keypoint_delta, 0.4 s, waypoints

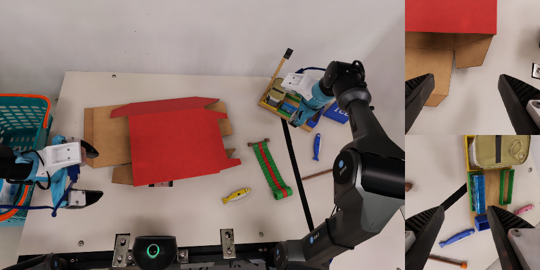R 372 609 433, 9 96 26, 55 -27 79, 64. L -212 622 207, 58 79 19, 25 5 -97, 92. Camera 711, 9 88 47, 99 -10 0

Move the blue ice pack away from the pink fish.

R574491434445485587554466530 L500500500501500496499500504
